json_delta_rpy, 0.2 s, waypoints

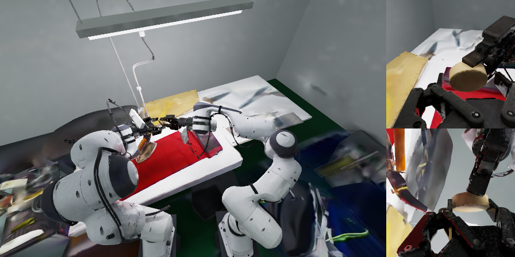R 556 181 345, 24 97 -9, -8 11 99, 60. L 552 185 345, 57 -77 -29, -81 -59 0, 85. Camera -108 -2 1089, 63 -1 -78, -5 -100 -3

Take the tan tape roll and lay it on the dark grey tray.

{"right": {"position": {"x": 0.0, "y": 0.1, "z": 0.0}, "rotation": {"roll": -0.1, "pitch": 0.0, "yaw": -0.1}, "grip": 0.22}, "left": {"position": {"x": 1.3, "y": 0.1, "z": -1.0}, "rotation": {"roll": 0.1, "pitch": 0.0, "yaw": 0.0}, "grip": 0.49}}
